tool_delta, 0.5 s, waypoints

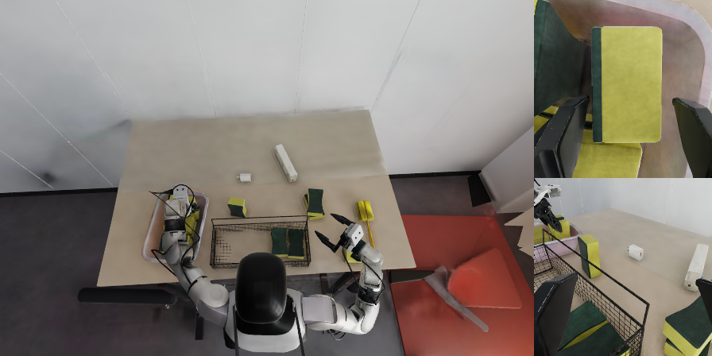R 178 892 343, -76 8 65, 65 -1 76, 79. L -318 1018 463, -1 89 45, 100 -2 7, 54. Camera 1110, -2 86 50, 100 2 0

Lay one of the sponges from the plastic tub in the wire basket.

R500500500500500500501 L498498502502496501455
